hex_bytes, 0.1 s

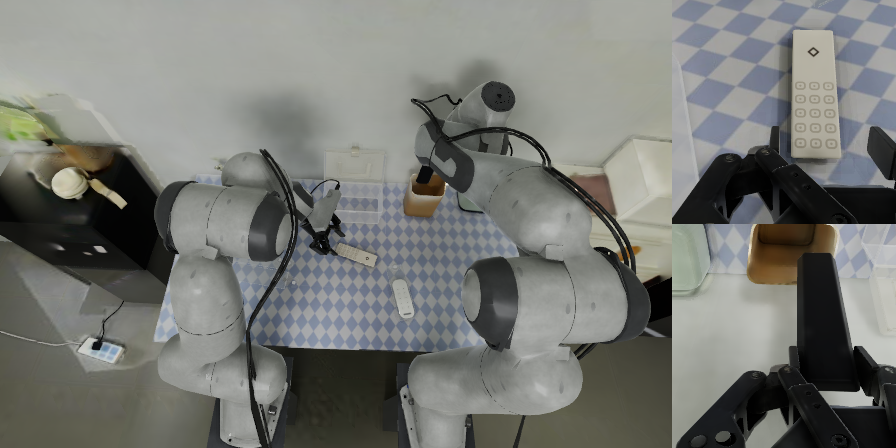R 294 818 697, -7 92 40, -100 -6 -3, 46. L 15 1092 522, 60 77 -23, -35 0 -94, 69. Camera 1136, 1 88 48, 100 -1 0

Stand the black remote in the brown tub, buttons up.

7FA7F180D8287F980AEEC80080080080080080034E
